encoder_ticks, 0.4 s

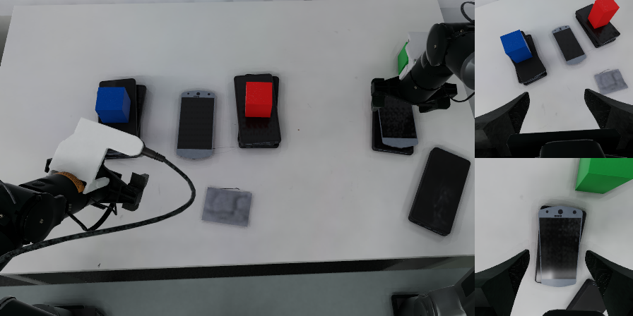R joints -2 111 -74 -2 52 1, 386 -316 46, 13 -1 -99, -6 -100 0, 92. L joints -22 57 -29 -7 29 6, 230 196 118, 52 -21 -83, -38 -93 0, 93. Camera -13 11 728, 40 -2 -92, -2 -100 1
2021,3313,1202,2020,2637,2060,92,1795,2702,1719,1971,2383,2114,93

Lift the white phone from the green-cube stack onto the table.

2015,3338,1209,2022,2611,2046,94,1795,2702,1719,1971,2383,2114,94
